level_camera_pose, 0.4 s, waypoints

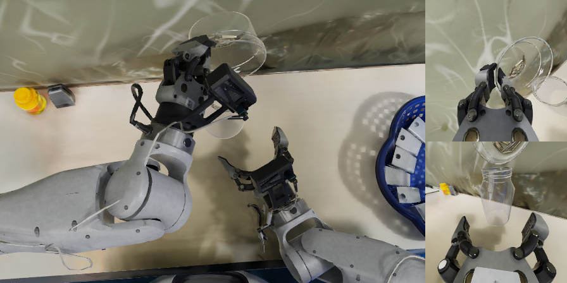R 66 700 187, -48 -1 88, 88 0 48, 120. L -16 503 287, 28 1 96, 60 78 -19, 2. Camera 797, 0 97 25, 100 0 0
R517675297452499588588500548120 L496626322528501596560578481002

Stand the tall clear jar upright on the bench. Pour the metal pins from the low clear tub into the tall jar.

R517675297452500588588500548121 L496626320528497596559580485000
